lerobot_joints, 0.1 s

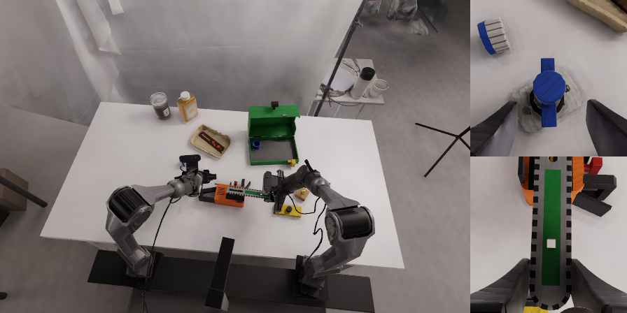R joints 29 95 -46 40 45 -100, 257 -141 89, 4 49 -87, 100 -9 0, 32. L joints -39 100 -48 59 27 -97, 343 150 60, 57 7 -82, 13 -99 1, 55. Camera -150 -30 1059, 51 2 -86, 6 -100 1
{"right_j1.pos": 28.5, "right_j2.pos": 94.8, "right_j3.pos": -45.9, "right_j4.pos": 40.1, "right_j5.pos": 45.0, "right_j6.pos": -100.4, "right_grip.pos": 32, "left_j1.pos": -38.6, "left_j2.pos": 99.6, "left_j3.pos": -47.6, "left_j4.pos": 59.4, "left_j5.pos": 27.2, "left_j6.pos": -97.0, "left_grip.pos": 55}

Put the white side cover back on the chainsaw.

{"right_j1.pos": 28.5, "right_j2.pos": 94.8, "right_j3.pos": -45.9, "right_j4.pos": 40.1, "right_j5.pos": 45.0, "right_j6.pos": -100.4, "right_grip.pos": 0, "left_j1.pos": -38.6, "left_j2.pos": 100.0, "left_j3.pos": -46.8, "left_j4.pos": 60.0, "left_j5.pos": 27.3, "left_j6.pos": -97.6, "left_grip.pos": 55}
